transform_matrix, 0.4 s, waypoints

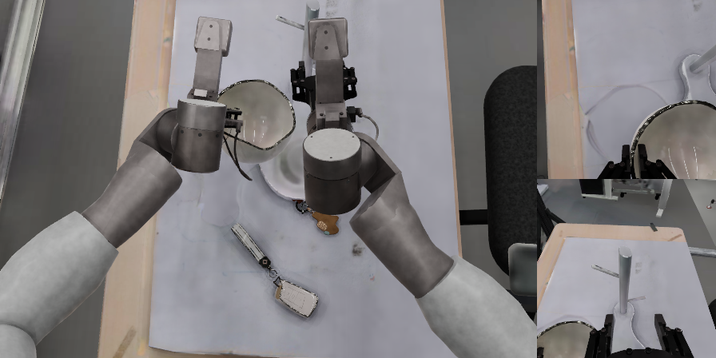R 629 -47 246, 83 2 -56, 4 -100 2, 49. L 609 112 136, 53 -4 -85, -10 -99 -1, 9. Camera 114 18 1183, 34 1 -94, 2 -100 0
right matrix: 0.560 0.041 0.828 0.629 0.038 -0.999 0.024 -0.047 0.828 0.018 -0.561 0.246; gripper: 0.049
left matrix: 0.843 -0.104 0.528 0.609 -0.096 -0.994 -0.044 0.112 0.529 -0.014 -0.848 0.136; gripper: 0.009

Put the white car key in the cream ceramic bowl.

right matrix: 0.613 0.273 0.741 0.531 0.207 -0.961 0.183 -0.094 0.762 0.041 -0.646 0.202; gripper: 0.050
left matrix: 0.843 -0.112 0.526 0.593 -0.101 -0.994 -0.048 0.036 0.528 -0.013 -0.849 0.113; gripper: 0.000
